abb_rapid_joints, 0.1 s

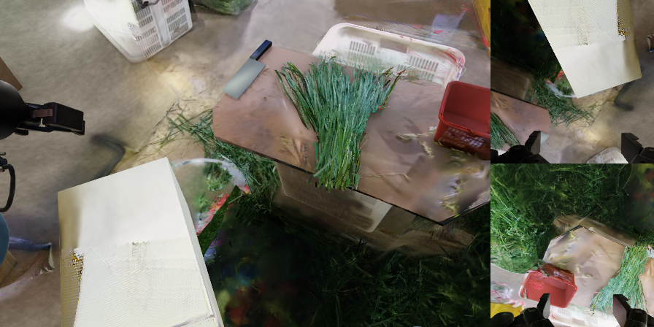R joints 45 -126 110 -95 -71 -41, 373 -370 428, 47 -1 -88, 2 100 -1, 71. L joints 71 -127 112 -105 -81 -16, 379 357 433, 51 -2 -86, 1 100 -1, 87. Camera 10 -2 853, 58 12 -81, 7 -99 -9
T_ROB_R: MoveAbsJ [44.9,-126.3,109.8,-94.8,-71.2,-40.7], vmax, fine, tool0;
T_ROB_R: g_MoveTo 71.4;
T_ROB_L: MoveAbsJ [70.7,-126.9,112.0,-104.6,-81.3,-16.2], vmax, fine, tool0;
T_ROB_L: g_MoveTo 87.3;

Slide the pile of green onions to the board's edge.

T_ROB_R: g_MoveTo 71.6;
T_ROB_L: MoveAbsJ [63.4,-123.7,115.6,-109.3,-78.6,-22.1], vmax, fine, tool0;
